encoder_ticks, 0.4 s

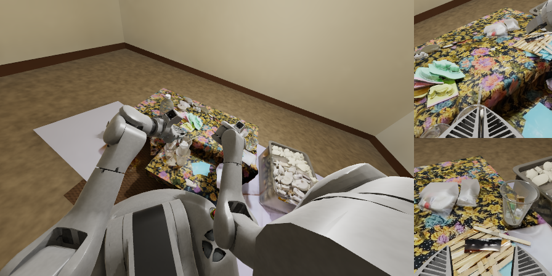R joints -48 10 21 -115 28 -50 -63, 477 -534 190, 33 -68 -66, -90 -43 0, 75. L joints 37 -9 29 -100 47 42 -63, 535 -206 257, 38 -70 -61, -92 -32 -20, 2. Base. Head -26 48. Camera 45 -1 767, 59 -43 -68, -37 -90 24
1503,2162,2293,740,2371,1477,1328,75,2469,1948,2377,906,2578,2520,1327,2,0,0,2048,1751,2590

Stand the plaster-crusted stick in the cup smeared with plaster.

1522,2206,2318,733,2300,1451,1373,76,2466,1945,2349,944,2453,2568,1370,0,0,0,2048,1751,2589
